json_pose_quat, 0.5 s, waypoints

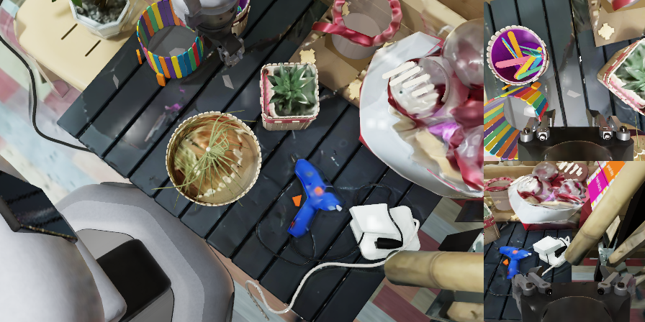R 287 -332 198, 76 20 -62, 26 -96 0, 90. L 410 175 132, 1 -1 -100, 9 -100 1, 49. Camera 204 -145 1115, 12 15 -98, 78 -62 0
{"right": {"position": [0.287, -0.332, 0.198], "rotation": [0.056, -0.891, -0.120, -0.435], "gripper": 0.090}, "left": {"position": [0.410, 0.175, 0.132], "rotation": [0.004, 0.999, 0.044, 0.003], "gripper": 0.049}}

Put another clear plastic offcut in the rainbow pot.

{"left": {"position": [0.413, 0.162, 0.026], "rotation": [0.001, 1.000, 0.014, 0.001]}}
